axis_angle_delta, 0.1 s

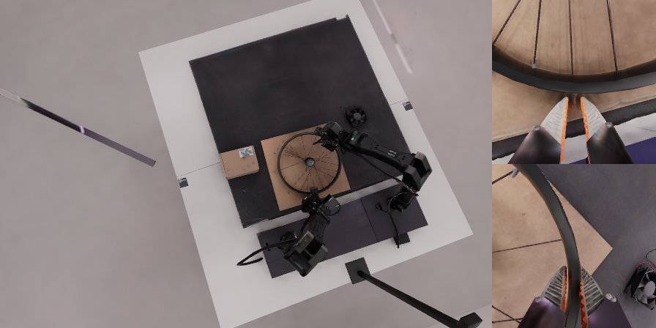R 412 -66 105, 40 1 -92, 60 -75 26, 14. L 156 101 18, 41 -13 -90, -31 -95 -1, 15. Camera 196 416 1303, 18 -6 -98, -33 -94 0

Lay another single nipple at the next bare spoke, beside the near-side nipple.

right position: 0.1 0.2 0.1; rotation: 0.95 0.10 0.31 0.4; gripper: 0.9
left position: -0.9 0.5 2.1; rotation: -0.89 -0.46 -0.02 2.3; gripper: 2.0
